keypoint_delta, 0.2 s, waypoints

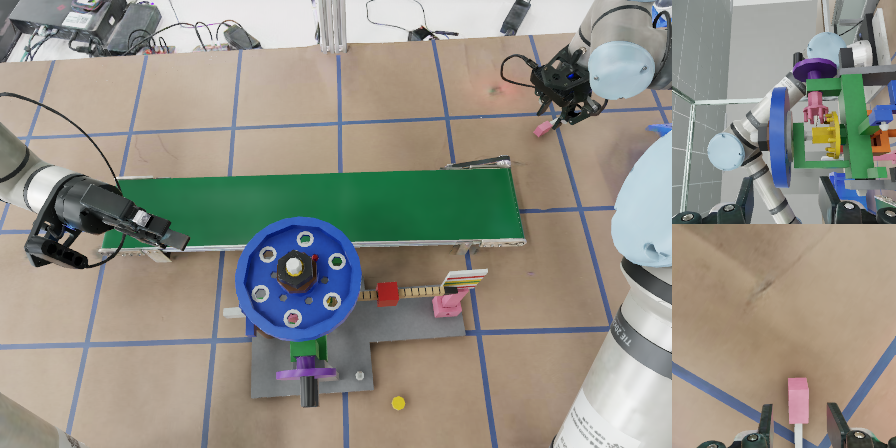R 410 751 567, 1 100 0, -57 0 82, 39. L -243 518 219, 92 -10 -38, 11 99 1, 48. Camera 807, -4 91 41, 100 5 0

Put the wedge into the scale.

R500532500503500496497500504 L500500500500495500501504500
